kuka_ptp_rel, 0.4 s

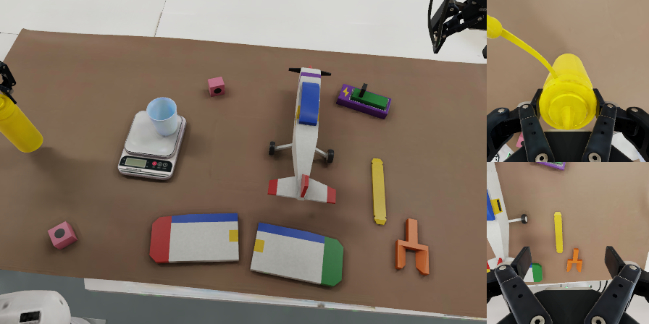R joints 1 0 3 -87 -1 87 9, 549 -366 373, -2 -3 -100, -7 -100 3, 88. L joints 12 -10 7 -126 0 117 -40, 459 606 186, -1 0 -100, 89 -46 -1, 62. Camera -4 8 856, 49 3 -87, 9 -100 2

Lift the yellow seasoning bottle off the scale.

L: PTP_REL {A1 0.03, A2 0.92, A3 0.02, A4 -1.24, A5 -0.13, A6 2.15, A7 0.23}
L: GRIP(21.4)
